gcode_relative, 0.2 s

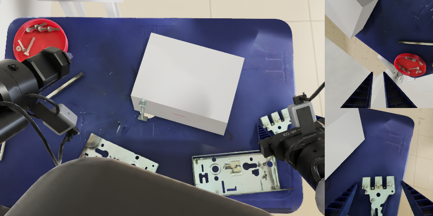R 397 -207 19, 57 44 -70, 61 -79 0, 93. L 336 245 172, 59 -14 -80, -55 65 -52, 24. Camera 137 -16 906, 22 7 -97, 31 -95 0

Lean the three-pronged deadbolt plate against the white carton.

T1 G91 G1 X0.5 Y1.2 Z-3.2 A-0.1 B-0.4 C0.6 S91.7
T2 G91 G1 X0.0 Y0.0 Z0.0 A0.0 B0.0 C0.0 S23.8
